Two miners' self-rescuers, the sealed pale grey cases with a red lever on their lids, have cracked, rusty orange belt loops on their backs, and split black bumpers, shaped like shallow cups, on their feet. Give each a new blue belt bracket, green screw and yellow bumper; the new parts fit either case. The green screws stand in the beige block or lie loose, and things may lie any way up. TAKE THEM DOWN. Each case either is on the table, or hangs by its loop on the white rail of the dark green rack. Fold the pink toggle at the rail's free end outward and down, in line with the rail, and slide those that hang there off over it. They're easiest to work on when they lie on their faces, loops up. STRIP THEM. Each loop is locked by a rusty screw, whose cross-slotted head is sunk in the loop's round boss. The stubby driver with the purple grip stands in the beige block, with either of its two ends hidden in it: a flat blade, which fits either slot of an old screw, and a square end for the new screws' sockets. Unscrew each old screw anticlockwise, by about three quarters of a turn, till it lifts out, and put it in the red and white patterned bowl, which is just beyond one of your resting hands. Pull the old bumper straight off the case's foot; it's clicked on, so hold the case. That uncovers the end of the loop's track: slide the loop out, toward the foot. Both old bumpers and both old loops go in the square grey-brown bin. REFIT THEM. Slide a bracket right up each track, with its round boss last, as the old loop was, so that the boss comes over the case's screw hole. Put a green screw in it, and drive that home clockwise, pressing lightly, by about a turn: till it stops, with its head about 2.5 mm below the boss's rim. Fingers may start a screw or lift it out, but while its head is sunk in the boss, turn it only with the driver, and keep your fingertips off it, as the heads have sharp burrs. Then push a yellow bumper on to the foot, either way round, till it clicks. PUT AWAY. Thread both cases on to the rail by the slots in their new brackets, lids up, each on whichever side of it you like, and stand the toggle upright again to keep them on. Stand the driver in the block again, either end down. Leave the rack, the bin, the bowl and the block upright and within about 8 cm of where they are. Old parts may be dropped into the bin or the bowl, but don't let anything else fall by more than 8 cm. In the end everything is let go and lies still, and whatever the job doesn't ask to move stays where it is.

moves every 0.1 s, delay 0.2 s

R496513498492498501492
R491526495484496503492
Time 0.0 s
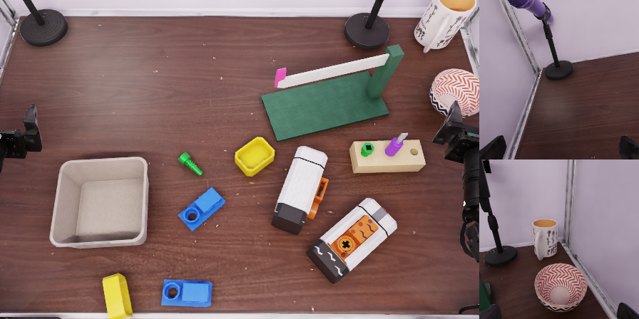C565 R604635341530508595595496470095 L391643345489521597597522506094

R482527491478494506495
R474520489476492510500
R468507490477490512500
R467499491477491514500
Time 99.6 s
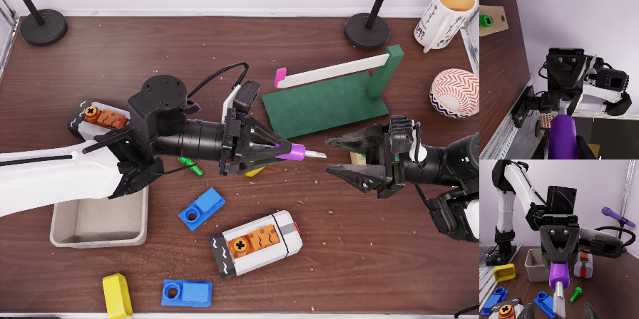C565 R530621311401491507508496600041 L517622312599508494508400496021

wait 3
R494502502499502500500
R488503505499503500500
R477503507498504500500
R469504508498504499500
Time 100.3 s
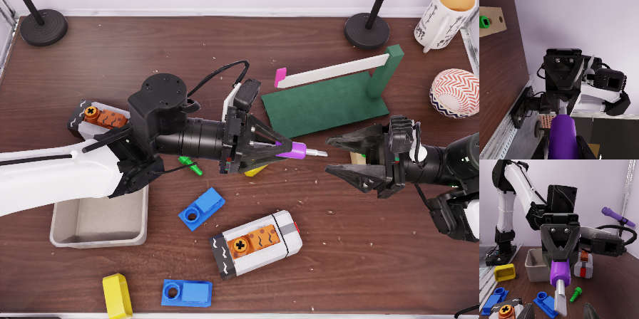C565 R529621311401491508508496600041 L517622312600508494508400496021

R467503506498503499500
R470502505499502499500
R478503504
R484503502500501499500
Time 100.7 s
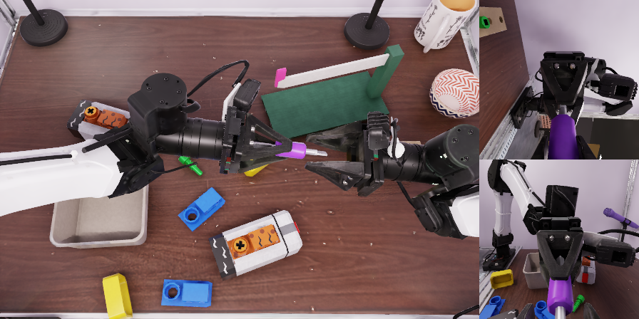C565 R520620312401490507507497600041 L517622312600508494508400496021

R491503501
R495503501
R496503501
R496503501
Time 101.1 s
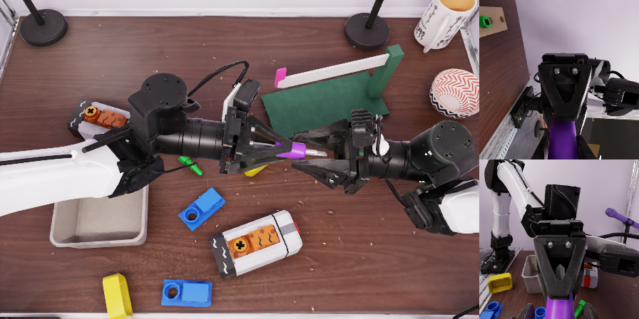C565 R517620312401490507507497600041 L517622312599508494508400496021

R496503500
R496503500
R497503500
R498503501
R500502501
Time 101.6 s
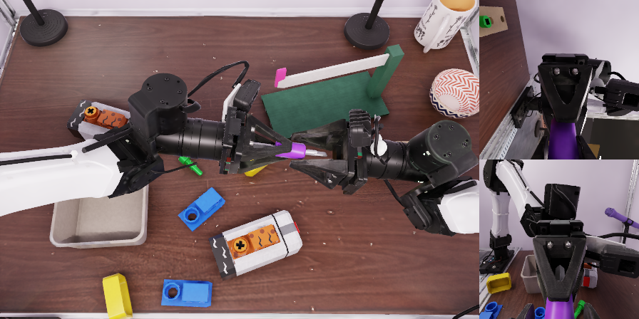C565 R516621312401491507507497600041 L517622312599508494508400496021

hold
hold
hold
R500499499500500500460
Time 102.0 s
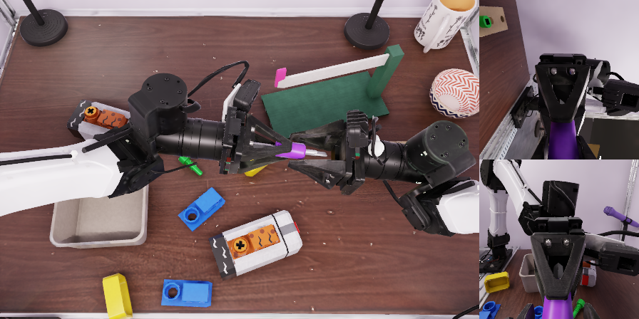C565 R516621312401491508508497600041 L517622312599508494508400496021

R500499499500500500460
R500499499500500500478
R500499500500500500480
R500499499500500500480
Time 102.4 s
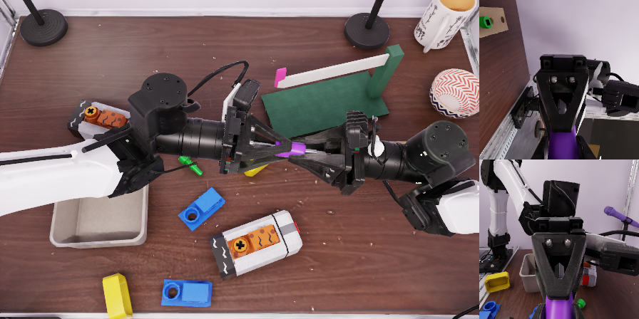C565 R516621312401491508508497600021 L517622312599508494508400496021

R500499499500500500480
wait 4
L500499499500500500520
L500499499500500500520
L500499499500500500518
R501497500 L499499499
R502496500 L492498498500501500500
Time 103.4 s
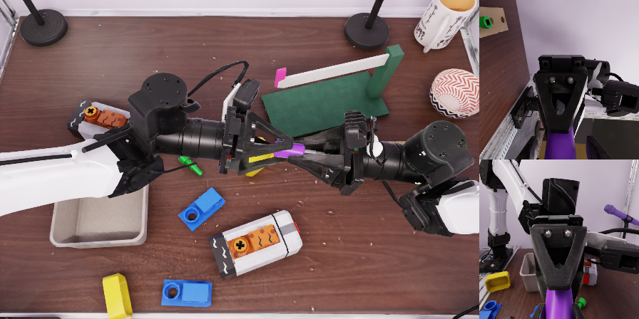C565 R516622312401493508508498600021 L517622312599508494508400496040

R502496500 L484498498500502500500
R501497500 L471497498
R501499500 L459501497499503501500
R502504503499502499490 L459504495499503501500
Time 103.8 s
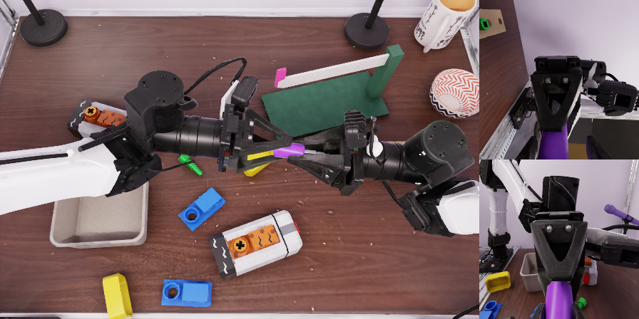C565 R516622312401492508508498600021 L515620313600507495507400496040

R504509506497503497490 L465505493499503501500
R511519510490509491490 L479509490499504502500
R518530513484514486490 L489511489499504502500
R531538514479520479490 L495512490499504502500
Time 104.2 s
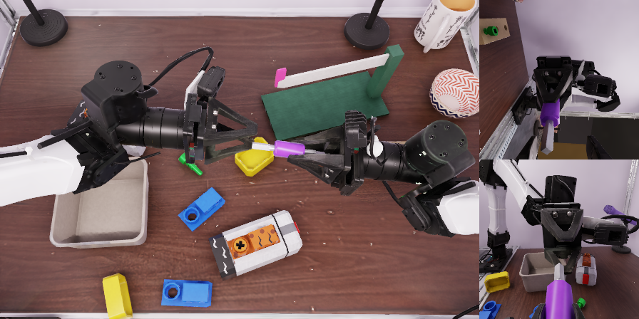C565 R516622313401494509509499600022 L503617315600507497506400496040

R541546514476524474490 L496514491498503503500
R546549512474524470490 L497513492498503502500
R548550509474523468490 L497513492498503502500
R549550507474521466490 L497511493499503502500
